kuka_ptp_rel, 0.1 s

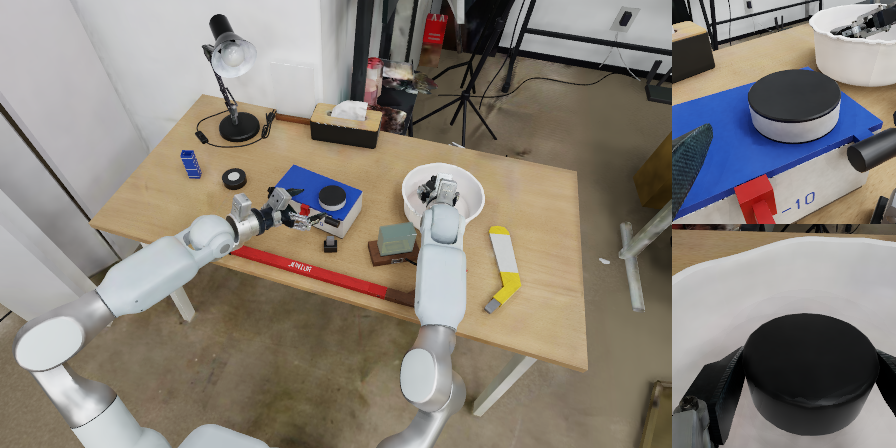R joints -122 -75 78 30 136 -37 5, 903 -244 62, 87 5 -49, 6 -100 0, 70. L joints 92 56 -67 -87 -135 11 10, 688 66 136, 77 -58 -26, -60 -80 0, 99. Camera 30 -184 952, 58 17 -79, 28 -96 0

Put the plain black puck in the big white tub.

R: PTP_REL {A1 -0.31, A2 -0.19, A3 -0.10, A4 -0.48, A5 -0.05, A6 -0.20, A7 -0.28}
R: GRIP(28.9)
